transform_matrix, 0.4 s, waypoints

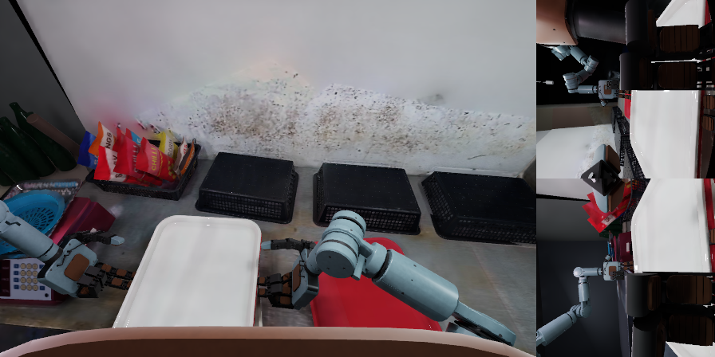R 371 16 188, 24 95 20, 45 -29 85, 122, tips -77 -54 120, -116 -189 105, -96 -210 94, -14 -82 62, 5 -92 53. L 385 385 183, 8 -97 21, -41 -23 -88, 121, tips -78 59 117, -110 196 100, -85 208 96, -12 82 60, 8 91 51. Base. Camera 59 -1 806, 71 0 -70, 0 -100 0
right matrix: -0.862 0.447 0.240 0.371 0.115 -0.288 0.951 0.016 0.494 0.847 0.196 0.188; gripper: 0.122; thumb: -0.077 -0.054 0.120; index: -0.116 -0.189 0.105; middle: -0.096 -0.210 0.094; ring: -0.014 -0.082 0.062; little: 0.005 -0.092 0.053
left matrix: -0.907 -0.413 0.080 0.385 0.018 -0.227 -0.974 0.385 0.421 -0.882 0.214 0.183; gripper: 0.121; thumb: -0.078 0.059 0.117; index: -0.110 0.196 0.100; middle: -0.085 0.208 0.096; ring: -0.012 0.082 0.060; little: 0.008 0.091 0.051
base: 0.000 0.000 0.000

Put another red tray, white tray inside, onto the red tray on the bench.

right matrix: -0.865 0.445 0.233 0.368 0.103 -0.296 0.950 0.006 0.491 0.845 0.210 0.196; gripper: 0.145; thumb: -0.079 -0.043 0.124; index: -0.123 -0.201 0.095; middle: -0.099 -0.215 0.089; ring: -0.014 -0.081 0.062
left matrix: -0.904 -0.423 0.068 0.384 0.038 -0.239 -0.970 0.395 0.427 -0.874 0.232 0.187; gripper: 0.145; thumb: -0.081 0.049 0.120; index: -0.115 0.206 0.091; middle: -0.090 0.218 0.087
base: 0.000 0.000 0.001
